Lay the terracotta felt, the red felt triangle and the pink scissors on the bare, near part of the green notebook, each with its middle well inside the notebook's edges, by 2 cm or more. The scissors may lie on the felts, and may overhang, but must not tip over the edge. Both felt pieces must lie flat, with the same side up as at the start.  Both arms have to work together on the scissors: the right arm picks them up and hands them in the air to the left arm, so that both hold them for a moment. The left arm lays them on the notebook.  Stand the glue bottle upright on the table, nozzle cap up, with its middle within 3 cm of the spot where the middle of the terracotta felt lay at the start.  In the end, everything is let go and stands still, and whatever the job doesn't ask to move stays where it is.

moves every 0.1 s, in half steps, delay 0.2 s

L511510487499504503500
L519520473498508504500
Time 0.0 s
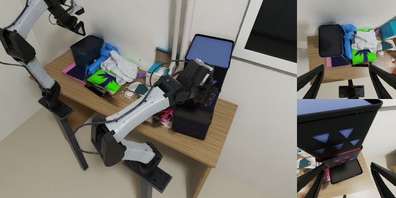C546 R549643399552553567579500438098 L407644508528588539580501440098

L540540441496516509500
L552548420499520510500
L565558398498522513493
L566568393497522514494
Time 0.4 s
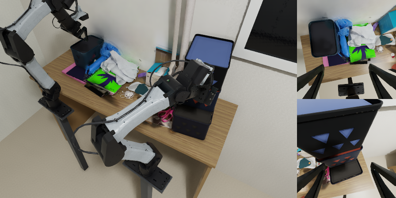C546 R549643399552553567579500438098 L413650501528591532574501433098

L571574392496520516494
L572578394496518516500
L573578396498516515495
L573582396496516516500
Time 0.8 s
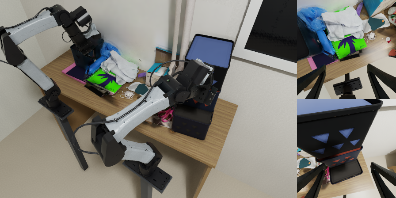C546 R549643399552553567579500438098 L427663480525594522557504418090

L575586395494518517500
L576584394494518517500
L577586391494520517494
L579586390494522517494
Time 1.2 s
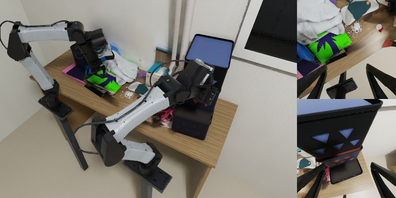C546 R549643399552553567579500438098 L440677460519597515540506409086

L581584389494524517494
L587576385490526515500
L596566380487526510500
L597564377486528508500
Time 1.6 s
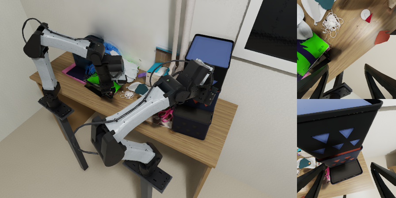C546 R549643399552553567579500438098 L452695441506599510523509403078

L585556389486524508495
L575548404487522505495
L557532428489518504500
L545520443489514502500
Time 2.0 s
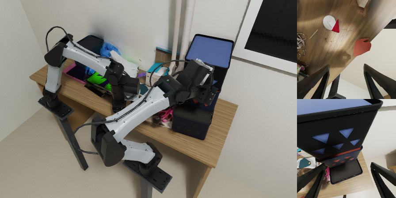C546 R549643399552553567579500438098 L466708423498600506508506400074

L529506462493510500500
L518498475495506499500
L511492484495504499500
L511492487496504498500
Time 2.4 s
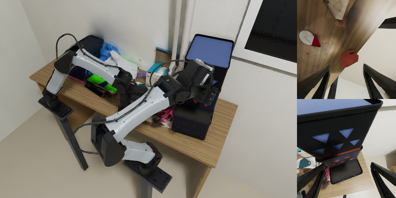C546 R549643399552553567579500438098 L471713416496600503502503400073

L512494488
L512494488
L508496490
L503498493
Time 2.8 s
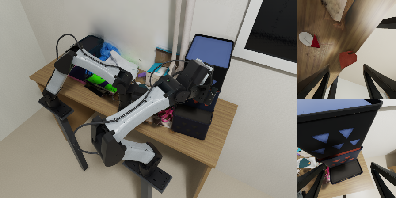C546 R549643399552553567579500438098 L472712416497600502501502400073

L500500496
hold
hold
hold
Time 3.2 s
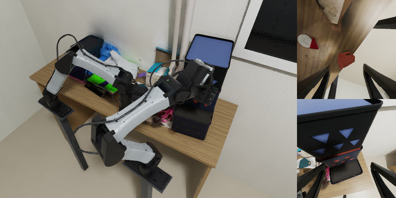C546 R549643399552553567579500438098 L473712414497600501500501400073

hold
L494518501500502500500
L486534504500506500500
L481544504
L476542507501504506500
L484528505
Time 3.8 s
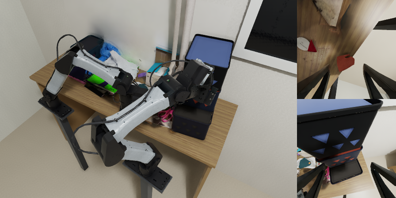C546 R549643399552553567579500438098 L473714414499600501498501400073

L484526505
L482526506
L480528505
L480526505
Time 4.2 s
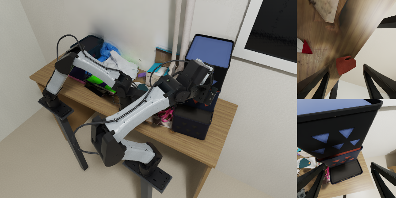C546 R549643399552553567579500438098 L473717414499600501497501400073

L481522507
L484516505
L484516505
L484514505
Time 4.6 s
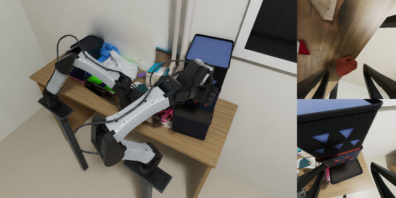C546 R549643399552553567579500438098 L472719414499600501497501400073

L484514505
L489510504
L490510503
L490510503
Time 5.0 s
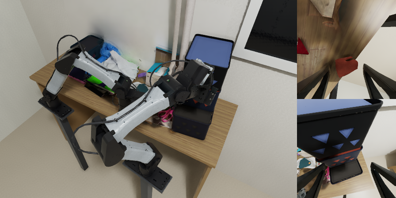C546 R549643399552553567579500438098 L471719415498600501497501400073

L490510503499500503461
L490508503499500503461
L488508500499500503482
L488508500498500504489
L488508500498500504489
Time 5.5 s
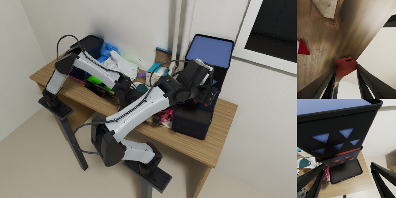C546 R549643399552553567579500438098 L471719415498600502497502400046

L488508500498500504489
L488508500
L488508500
L488508500
L488508500
L488508500
L488508500
L488508500
L488508500
L484488508
L479470515
L467424538498496504490
L459380560497492499490
L456376598498474489490
L447398625498458485490
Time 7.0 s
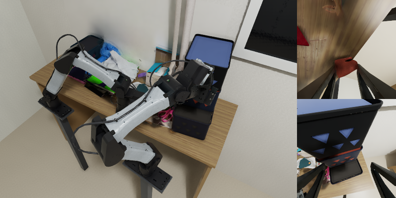C546 R549643399552553567579500438098 L466716417491600502496502400046

L426444645499444491490
L414474649501434497490
L411484648501430497490
L417484645501428495490
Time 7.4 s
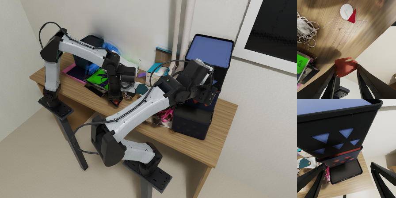C546 R549643399552553567579500438098 L456703437495600500518501402046

L418482644503430493490
L417484642503430493490
L417486642504432495490
L415488642504432495490
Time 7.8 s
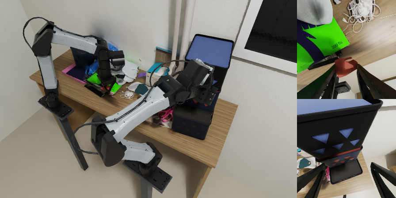C546 R549643399552553567579500438098 L441702462494600498554502416046

L426516618507444496490
L440542594507454496490
L460548550504474500490
L473546521501486502490
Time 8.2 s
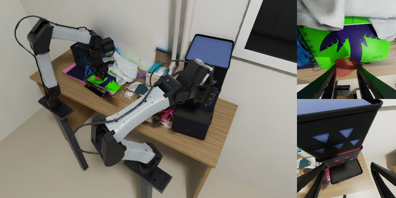C546 R549643399552553567579500438098 L429704485497600498580501440046

L484530505499494503490
L486514504
L487506505
L487506505499494503490
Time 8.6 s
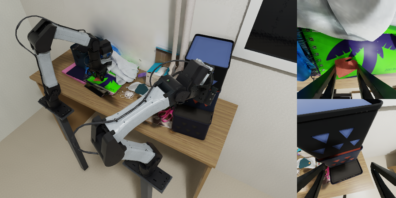C546 R549643399552553567579500438098 L427710488498600498584501445046

L487506505499494503490
L487506505
L489506504
L489506504
L489506504501496502514
L488506503501496502513
L486506504500496504508
L481508507502496508500
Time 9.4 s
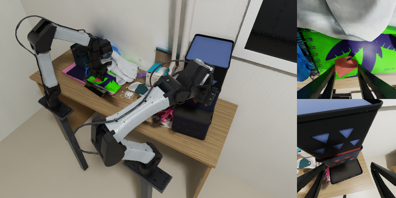C546 R549643399552553567579500438098 L428710488500600497584499445053

L481506507502496508500
L481506507502496508500
L481490507502496508500
L482474506502496508500
L514458480503490505500
L556442462509486499500
L599456432511478496500
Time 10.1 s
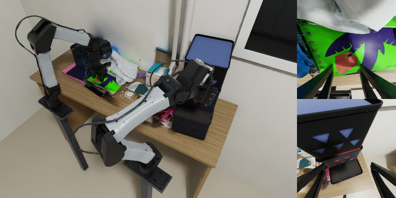C546 R549643399552553567579500438098 L425710486496600494584500446057

L619480410510472494500
L621500398507464496493
L620508396506458499493
L625506397507456496494
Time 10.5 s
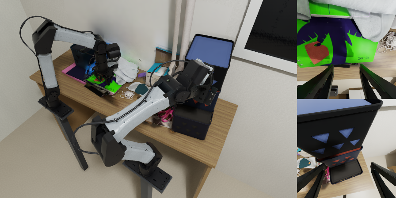C546 R549643399552553567579500438098 L440706472496600496585501447056

L629504395506456494500
L627506396506456494500
L626506395506458494500
L609504405504462495495
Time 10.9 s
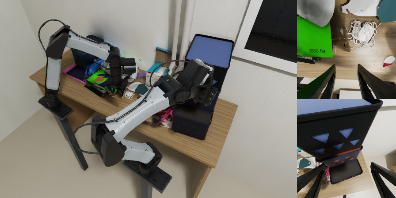C546 R549643399552553567579500438098 L460710452495600496591503458048

L597502417504464495495
L569496445504470495500
L553492464504476495500
L529488485504484495500
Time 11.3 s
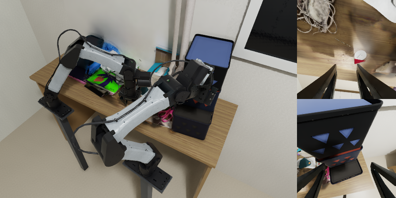C546 R549643399552553567579500438098 L477714435496600497596503471044

L520486495504488495500
L513488502504492495500
L513488502504494495500
L510488501504496495500
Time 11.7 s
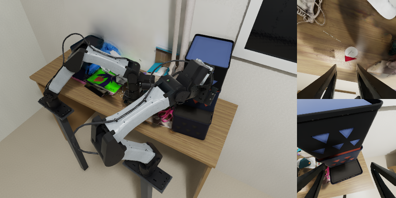C546 R549643399552553567579500438098 L481714432496600497597503478044

L510488501504496495500
L510490501
L507492500
L503496501
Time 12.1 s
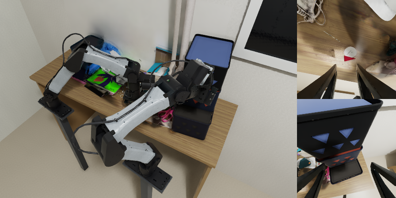C546 R549643399552553567579500438098 L481714432497600497598502479044

hold
hold
hold
L500514500500504500500
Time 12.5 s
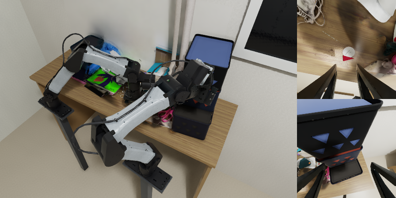C546 R549643399552553567579500438098 L482713432498600498598501480044

L497528499500506500500
L494536501499506503500
L484544500500506507500
L482540501501506509500
L480538502501504509500
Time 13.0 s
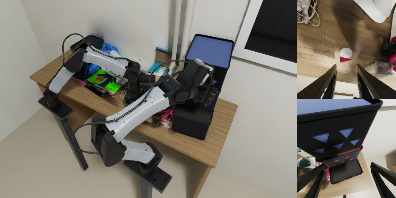C546 R549643399552553567579500438098 L484714432501600498598499480044

L480536502500504507500
L479536501500504507500
L478530502500504507500
L480524502500504507500
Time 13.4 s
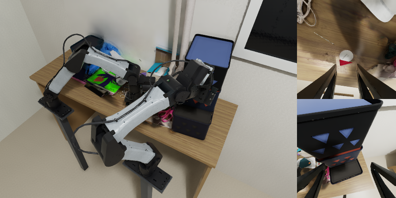C546 R549643399552553567579500438098 L484717432501600498598499480044

L482520501500504507500
L485518502500504507500
L485518502500504507500
L485518502500504507500
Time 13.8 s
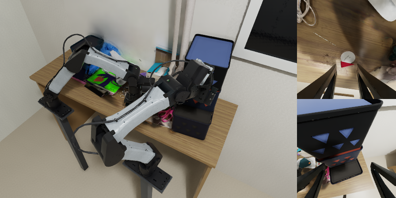C546 R549643399552553567579500438098 L483718432500600498598500480044

L487516501500504504500
L488512500
L493508500
L493508500
L494508501499500503463
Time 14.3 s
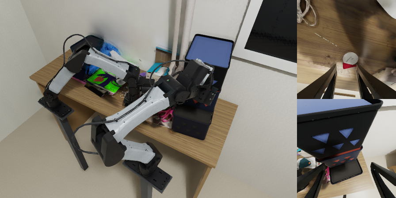C546 R549643399552553567579500438098 L482719433498600499598501478044

L493508500499500503463
L495508499499500503485
L496506500499500503487
L496506500499500503487
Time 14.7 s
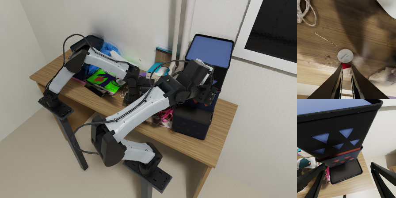C546 R549643399552553567579500438098 L482719433499600499598501478020

L496506500499500503487
L496506500
L496506500
L496506500
L496506500
L496506500
L496506500
L496506500
L496508500
R486502504 L491488505
R472504507497502499500 L487468510
R434512518490504499500 L475426531
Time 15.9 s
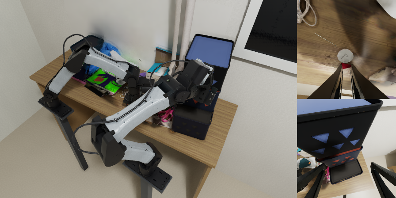C546 R549643400552553567579500438098 L482719433499600499597501478020

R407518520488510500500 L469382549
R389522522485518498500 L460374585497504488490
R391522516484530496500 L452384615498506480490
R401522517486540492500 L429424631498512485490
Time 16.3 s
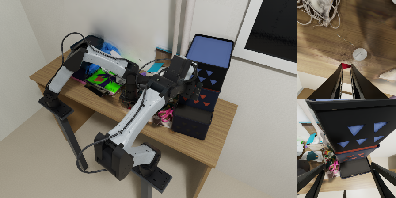C546 R533646406545558568585496448098 L474714437490599499597510476020

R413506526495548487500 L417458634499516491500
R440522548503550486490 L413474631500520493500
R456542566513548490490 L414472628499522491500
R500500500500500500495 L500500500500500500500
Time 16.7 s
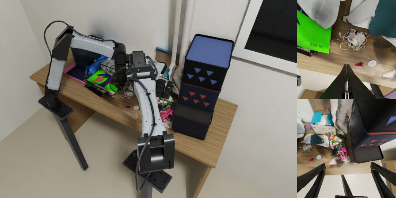C546 R509656411547571553584481450096 L461705458493600498597507475003

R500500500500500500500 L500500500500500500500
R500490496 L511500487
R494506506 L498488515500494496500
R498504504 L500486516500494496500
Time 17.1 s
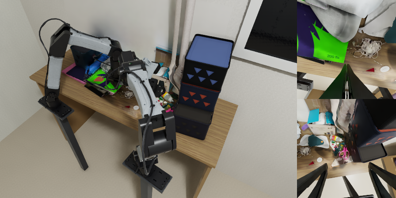C546 R505659415552570549581479445089 L455707464490599497595509470003

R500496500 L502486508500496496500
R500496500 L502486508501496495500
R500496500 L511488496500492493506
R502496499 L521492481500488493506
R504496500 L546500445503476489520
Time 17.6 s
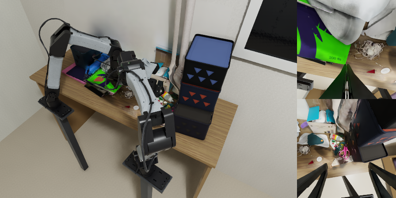C546 R505661415552571547581478445089 L454707465490599497596509472004

R504496500 L570508410502466487518
R503496501 L576514394502460487521
L578516400500454488514
L562508428500458488511
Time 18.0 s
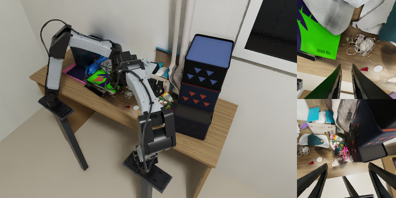C546 R505660415552571548580478445089 L460708457494600498598505479028

L551500449498466489505
L533494473498476492500
L527492486499484494500
L522492489499490494500
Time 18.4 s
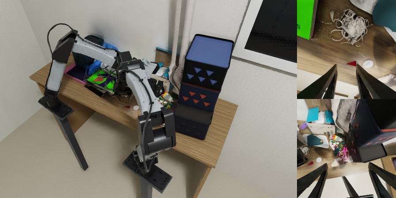C546 R505660415553570548580477444089 L467711446497600499600503495042

L522492489499494494500
L520492490499496494500
L520492490500498496500
L515494491
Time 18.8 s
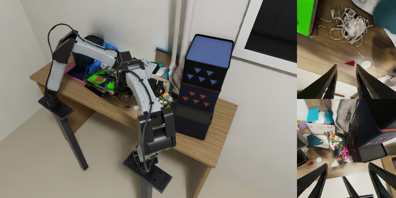C546 R505660415553570547580477444089 L468711446498600499600502499042

L508498493
hold
hold
hold
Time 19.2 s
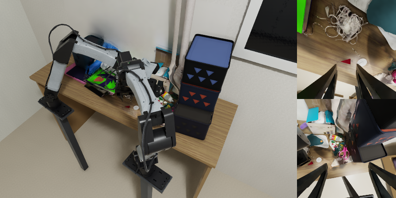C546 R505660415553570547580477444089 L470710444500600499600500500042

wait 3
L502518492498504501500
L503536486498508501500
L502542487499506503500
L490542492499506505500
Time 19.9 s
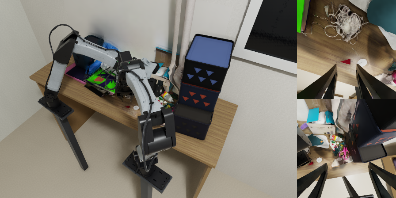C546 R505660415553570548580478444089 L471712444501600499600499500042

L483534499499504505500
L479530501499502505500
L477528500500504507500
L477528500500504507500
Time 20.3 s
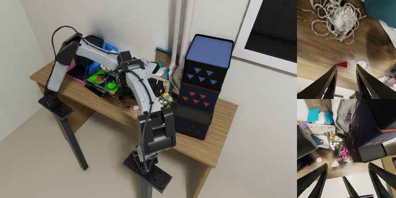C546 R505660415553570548580478444089 L473716443502600498600498498042

L478526502500502507500
L478522502500502507500
L479518501499504505500
L481516500499504505500
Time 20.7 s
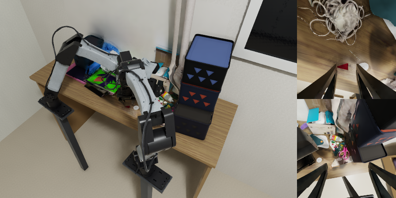C546 R505660415553570548580478444089 L473717443501600498600499498042

L480516502499502505500
L487510501
L492506502
hold
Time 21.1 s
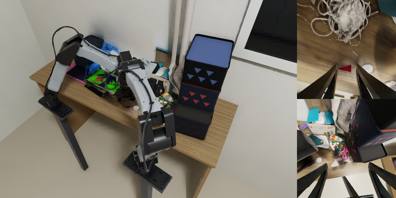C546 R505660415553570548580478444089 L471719442500600498600500498042

hold
L497500499500500500464
L497500499500500500464
L500498500500500500485
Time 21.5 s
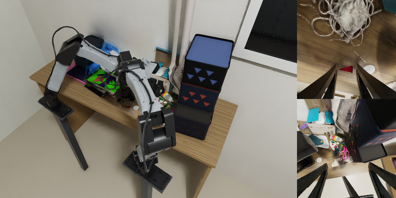C546 R505660415553570548580478444089 L470719442499600498600501497032

L498498501500500500487
L499498503500500500487
L498498501500500500487
hold
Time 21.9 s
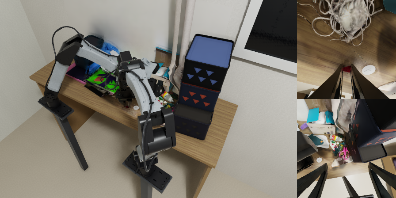C546 R505660415553570548580478444089 L470719442499600498600501497020

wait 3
R495510508500506500500 L496480505
R490520518501512497500 L492460510
R506556534502518496488 L482416529501502497490
R527584545505520497488 L480374549500504493490
R555620542501518497481 L474376590502512485490
R575642532491514493486 L469398616501522478490
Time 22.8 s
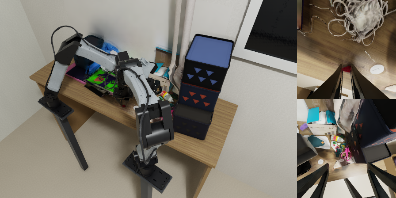C546 R504664421554569547578479441080 L464716444491600497600509496020

R581650526487506494480 L442440633501532486490
R576654522483498494486 L418474635502540496490
R565640515480494498486 L411488632502546499490
R551628507478492499491 L415488630502548496490
